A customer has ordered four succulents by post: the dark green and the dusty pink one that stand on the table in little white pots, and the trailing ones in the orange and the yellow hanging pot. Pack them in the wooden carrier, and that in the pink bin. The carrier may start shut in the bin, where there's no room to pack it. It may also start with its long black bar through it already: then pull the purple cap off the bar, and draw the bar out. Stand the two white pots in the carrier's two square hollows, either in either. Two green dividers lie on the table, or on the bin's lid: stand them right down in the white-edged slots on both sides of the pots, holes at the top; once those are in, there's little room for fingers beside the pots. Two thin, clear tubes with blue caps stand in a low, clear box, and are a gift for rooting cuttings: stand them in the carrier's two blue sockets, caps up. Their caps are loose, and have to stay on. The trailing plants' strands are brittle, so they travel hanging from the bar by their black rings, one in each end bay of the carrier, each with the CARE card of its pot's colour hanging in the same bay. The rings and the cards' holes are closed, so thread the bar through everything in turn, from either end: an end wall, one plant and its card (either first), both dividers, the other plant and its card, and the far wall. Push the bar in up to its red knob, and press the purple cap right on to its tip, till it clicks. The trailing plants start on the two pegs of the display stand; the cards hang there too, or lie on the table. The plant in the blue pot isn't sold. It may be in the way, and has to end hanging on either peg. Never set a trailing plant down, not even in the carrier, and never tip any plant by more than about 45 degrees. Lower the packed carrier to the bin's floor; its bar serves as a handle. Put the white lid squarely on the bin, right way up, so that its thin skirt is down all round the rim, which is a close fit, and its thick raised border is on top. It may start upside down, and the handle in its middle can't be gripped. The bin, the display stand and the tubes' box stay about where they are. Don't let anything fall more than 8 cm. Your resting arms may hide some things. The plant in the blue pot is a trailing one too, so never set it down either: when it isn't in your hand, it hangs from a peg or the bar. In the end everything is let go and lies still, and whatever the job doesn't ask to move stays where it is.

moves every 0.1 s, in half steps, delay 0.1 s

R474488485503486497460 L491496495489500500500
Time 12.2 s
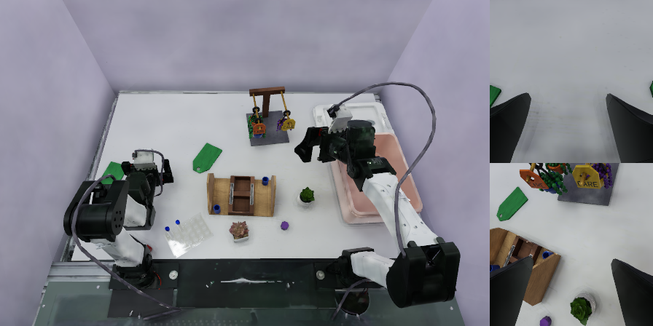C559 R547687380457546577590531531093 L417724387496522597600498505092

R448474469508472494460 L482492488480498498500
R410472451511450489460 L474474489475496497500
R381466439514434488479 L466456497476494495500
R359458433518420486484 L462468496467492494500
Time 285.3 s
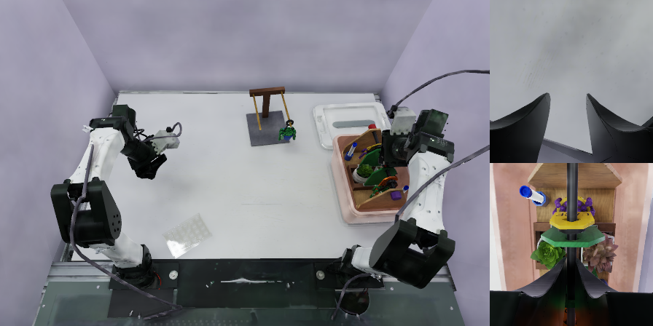C559 R600691368500577563600499502009 L421710369532594513550495413045

R495552498
R494542496
R495534498506500498491
R495530498
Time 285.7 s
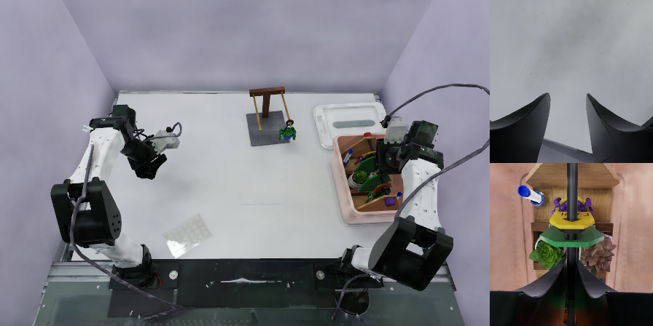C559 R600699368500577563600499502009 L421710369532594513550495413045

R495528498
R494528496
R492526492
R492520492
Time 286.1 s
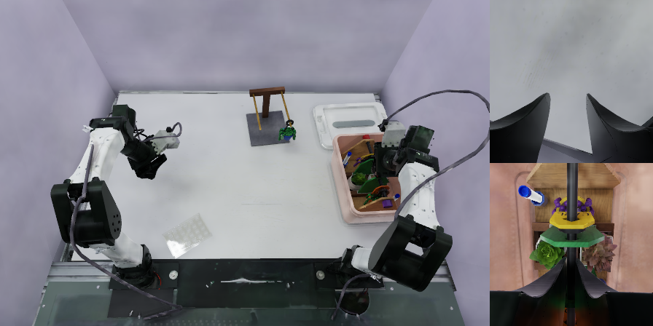C559 R600703369500577564600498502009 L421710369532594513550495413045

R492518492500500500491
R492518490
R492522490
R491524489
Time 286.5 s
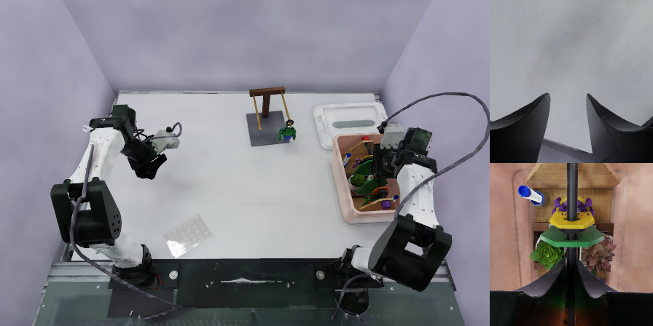C559 R601705369500577564600498502009 L421710369532594513550495413045

R491520489
R492514490
R492510490
R492510490
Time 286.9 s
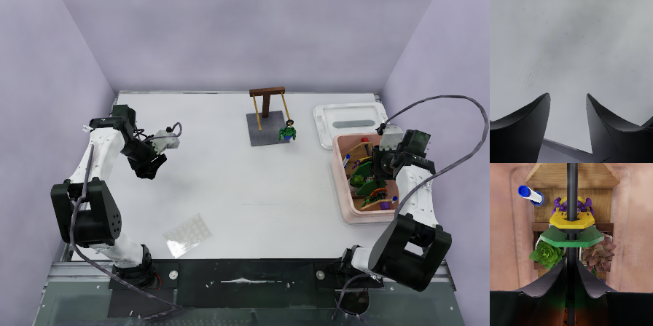C559 R600706369501577564600498502009 L421710369532594513550495413045

R491510489
R492510490
R492508490
R492506490
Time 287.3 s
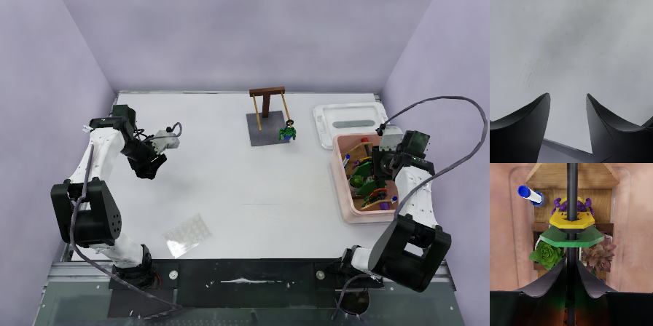C559 R600707368501576565600497502009 L421710369532594513550495413045

R492506490
R492508492
R492508492
R495508493
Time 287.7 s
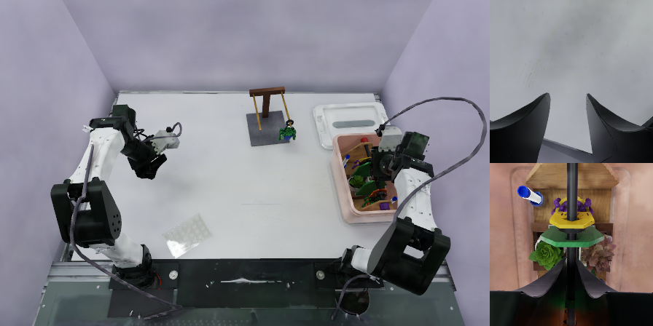C559 R600707368501576565600497502009 L421710369532594513550495413045

R495506493
R497506493
R497506493
R498506494
R498506494
R498504494
R498504494
R498504496
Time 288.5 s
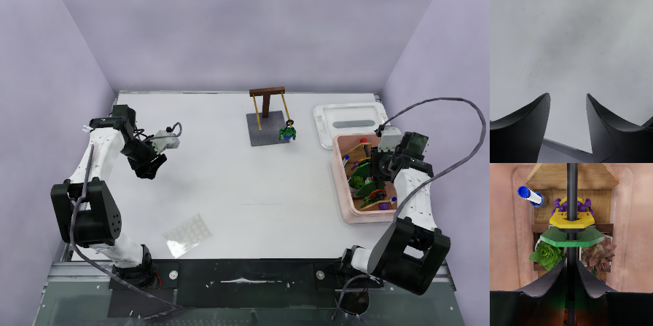C559 R599707368501576565600497502009 L421710369532594513550495413045

R499504498
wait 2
R499502498498498501532
R499502498498498501532
R499502498498498501528
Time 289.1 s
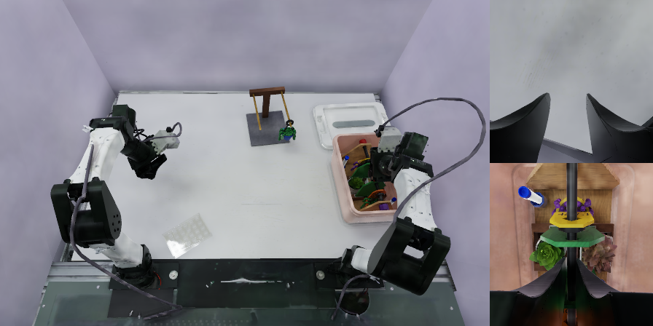C559 R599707368500576565600498502038 L421710369532594513550495413045

hold
hold
hold
hold
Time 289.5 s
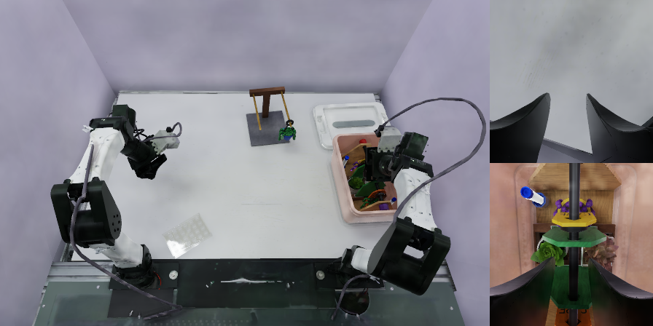C559 R599707368500576565600498502040 L421710369532594513550495413045

hold
hold
hold
hold
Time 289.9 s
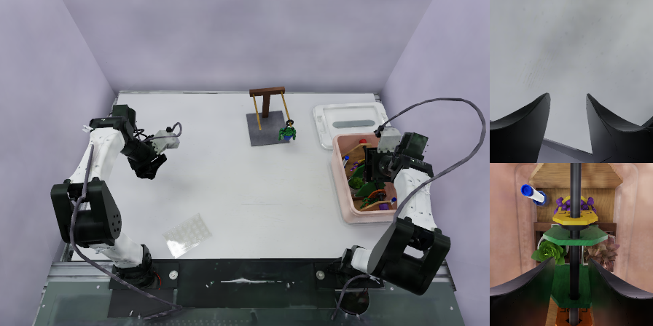C559 R599707367499577564600499503040 L421710369532594513550495413045

hold
hold
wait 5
R498476494
R495450489498502501500
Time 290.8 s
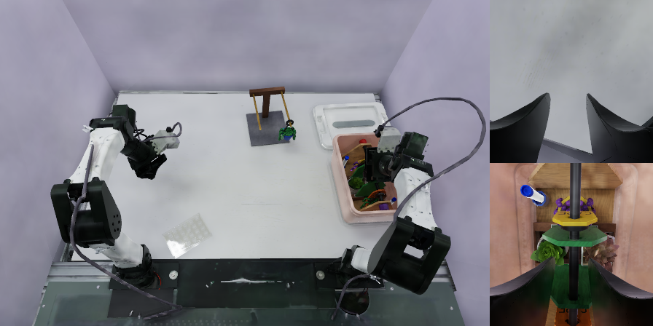C559 R599707367499577564600498503040 L421710369532594513550495413045

R495428489
R495418487
R489426509497504503500
R483434531495506504500
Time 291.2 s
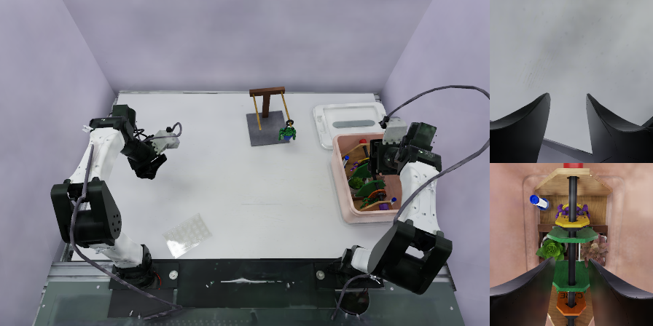C559 R599694369500576566600497503040 L421710369532594513550495413045

R469444582500506504500
R457458622504508505500
R450476644506508504500
R448482656510508502500
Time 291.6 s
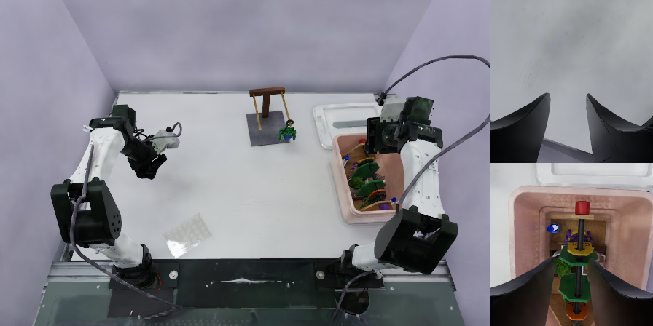C559 R594686382497575566600498506040 L421710369532594513550495413045

R452488665515510500500
R452492671520510500500
R455518668522510500500
R456540666522508502500
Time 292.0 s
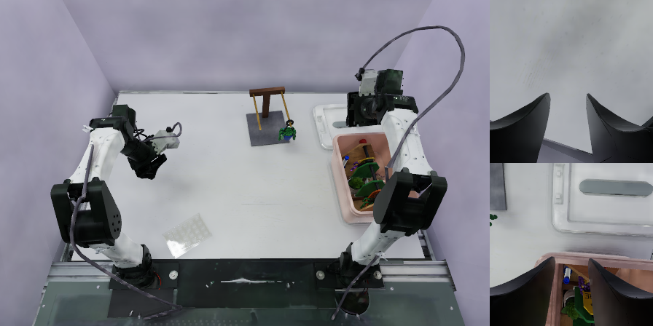C559 R584687407495573569600499508040 L421710369532594513550495413045

R463586641518510501500
R469616623515510500500
R475628597513510501500
R479628580511508500500
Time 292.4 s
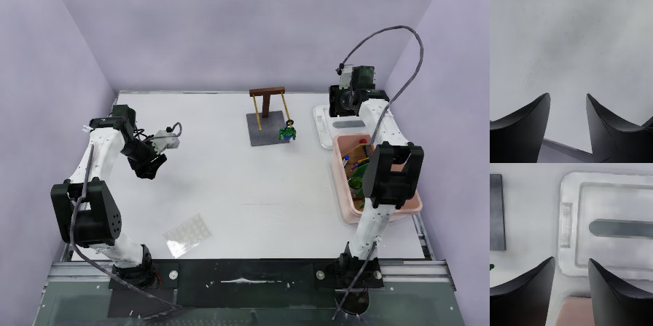C559 R577705429495570571600499509040 L421710369532594513550495413045

R487606557509508501500
R493580546509510501500
R497542529509508501500
R500514520509508501500
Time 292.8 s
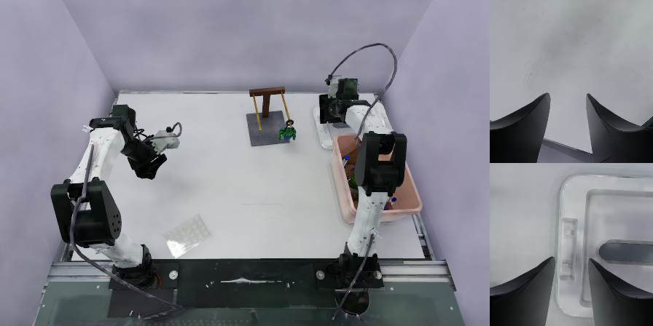C559 R575720434495570571600499508040 L421710369532594513550495413045

R500504511506508500500
R498504505504508500500
R499506503503506501500
R499506503503506501500
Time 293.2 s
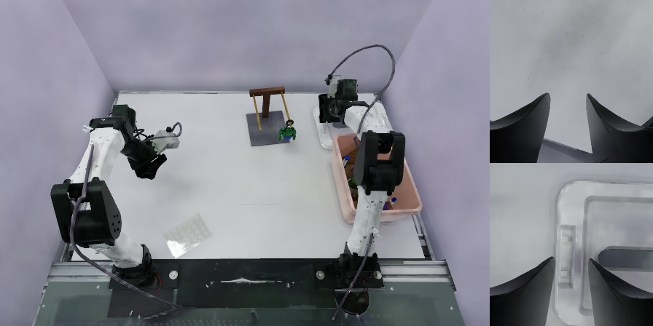C559 R575720436496569573600499507040 L421710369532594513550495413045

R498508501
R499508498
R499506498
hold
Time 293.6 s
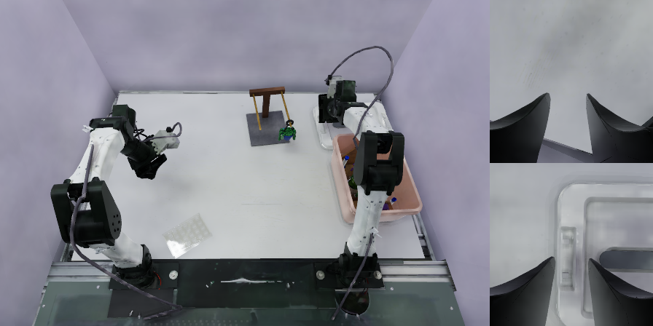C559 R575721436497568573600499505040 L421710369532594513550495413045

hold
hold
hold
R500514500500500500508
R498526501500500500508
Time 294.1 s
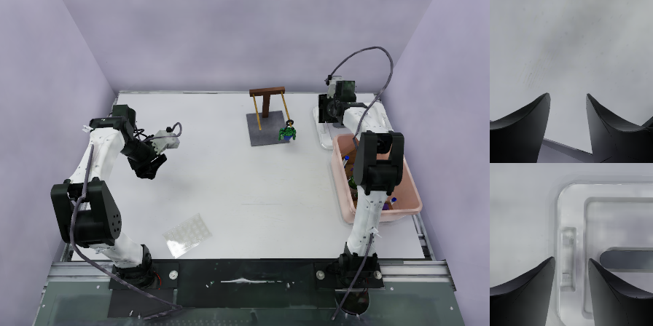C559 R575721436498568574600499504041 L421710369532594513550495413045

R497534503500500500506
R497528503
R496524506
R497518508
